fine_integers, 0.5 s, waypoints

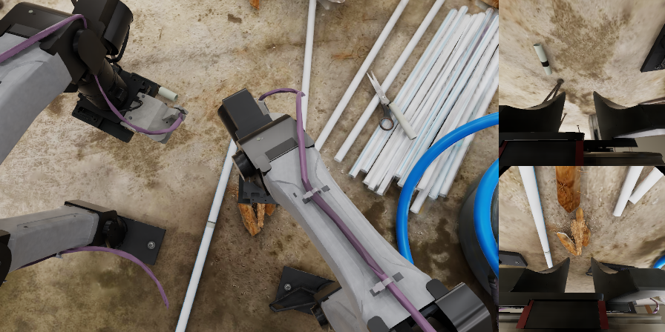R 148 -48 77, -1 -1 -100, 23 -97 1, 44. L 228 265 117, -3 0 -100, -99 17 3, 58. Camera 91 -37 696, 17 5 -98, 28 -96 0
14760,-4836,7736,31074,3684,-151,4420,22845,26539,11713,20154,-23812,-267,5784

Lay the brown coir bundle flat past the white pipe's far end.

14478,-4652,7398,31094,3539,-298,4417,22900,26535,11905,20047,-24002,-179,5796
